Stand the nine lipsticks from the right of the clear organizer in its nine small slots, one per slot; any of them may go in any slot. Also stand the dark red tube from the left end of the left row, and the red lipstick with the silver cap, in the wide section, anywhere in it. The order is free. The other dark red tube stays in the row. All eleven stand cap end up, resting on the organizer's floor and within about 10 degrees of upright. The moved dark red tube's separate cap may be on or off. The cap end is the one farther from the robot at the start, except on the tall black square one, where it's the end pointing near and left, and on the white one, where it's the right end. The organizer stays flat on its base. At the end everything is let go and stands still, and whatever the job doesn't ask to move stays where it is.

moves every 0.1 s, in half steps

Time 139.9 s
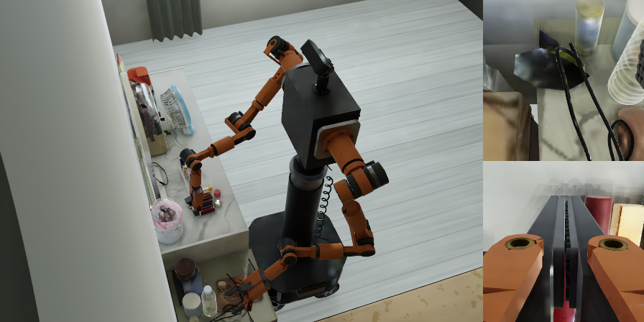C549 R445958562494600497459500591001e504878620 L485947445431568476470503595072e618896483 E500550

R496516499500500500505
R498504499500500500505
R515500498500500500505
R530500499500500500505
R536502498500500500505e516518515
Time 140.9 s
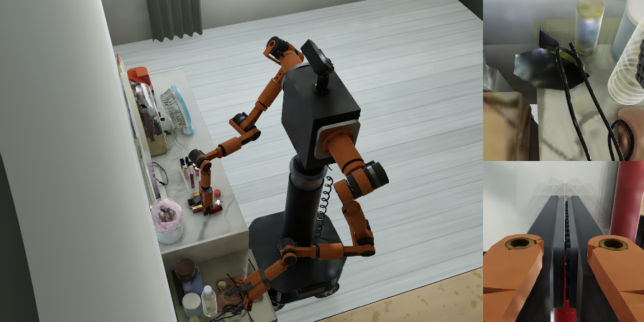C549 R456955561494600497459500591001e509882623 L485947445431568476470503595072e618896483 E500550

R494460498500500500505e477494506
R498470499500500500505e477496508
R498484501500500500505
R500496500500500500505
R500500500500500500505
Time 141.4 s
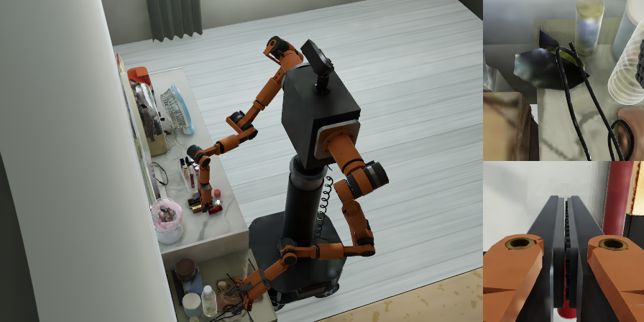C549 R455950561494600497459500591001e506881624 L485947445431568476470503595072e618896483 E500550

R500500500500500500505
R510498509500498500540
R518496516501498498540
R524498511505496491536
R524500505509494486517
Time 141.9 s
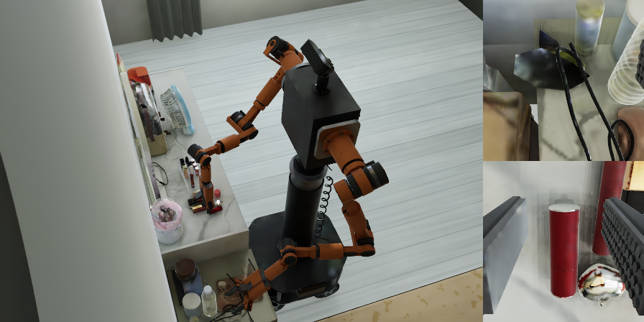C549 R459949563498600499457500590043e506882625 L485947445431568476470503595072e618896483 E500550

R516502503506494487507
R511504504505494489500e471486498
R506502502504498493500e478492504
hold
hold
